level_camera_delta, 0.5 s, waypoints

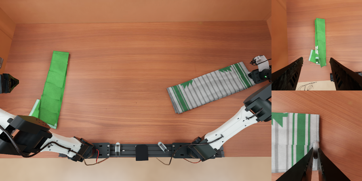R 620 867 380, -8 91 40, 94 -6 34, 12. L -501 602 243, 4 89 45, 100 -1 -7, 62. Camera 890, -1 95 32, 100 1 0

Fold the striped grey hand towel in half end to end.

R497473498502500495488 L500500500500500500499
